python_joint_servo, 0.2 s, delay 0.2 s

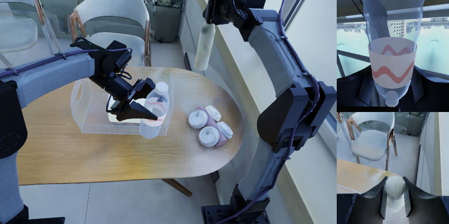R joints 5 106 115 -22 -9 -4, 549 -242 381, 95 23 -21, 24 -97 4, 28. L joints -34 112 99 -63 62 -103, 242 -57 245, -41 -79 -46, 88 -48 4, 63. Camera -127 2 679, 63 -16 -76, -10 -99 12
right.servo_j([0.081, 1.844, 2.007, -0.377, -0.154, -0.071])
right.gripper.move(0.028)
left.servo_j([-0.598, 1.953, 1.722, -1.106, 1.080, -1.791])
left.gripper.move(0.063)

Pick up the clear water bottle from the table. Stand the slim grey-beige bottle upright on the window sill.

right.servo_j([-0.161, 1.780, 1.826, -0.121, -0.116, -0.048])
right.gripper.move(0.000)
left.servo_j([-0.634, 1.976, 1.747, -1.080, 1.196, -1.868])
left.gripper.move(0.023)
